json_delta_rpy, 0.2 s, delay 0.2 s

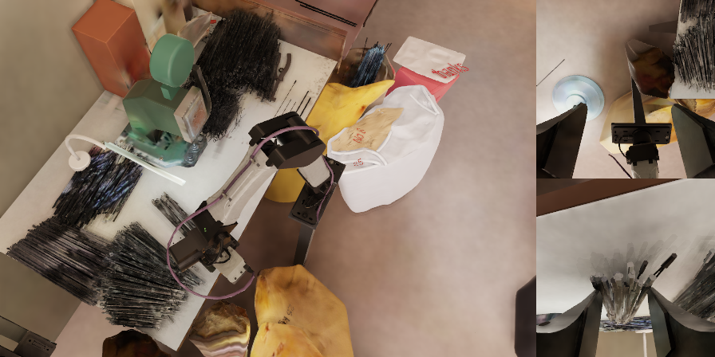R 215 -44 23, 21 -5 -98, 27 96 1, 46. L 272 356 321, 47 0 -88, 0 -100 0, 87. Camera -101 194 1121, 19 -39 -90, -89 -45 0

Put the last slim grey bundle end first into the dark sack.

{"right": {"position": {"x": -8.5, "y": -19.3, "z": 10.5}, "rotation": {"roll": 2.0, "pitch": -2.0, "yaw": -6.8}, "grip": 0.00}}
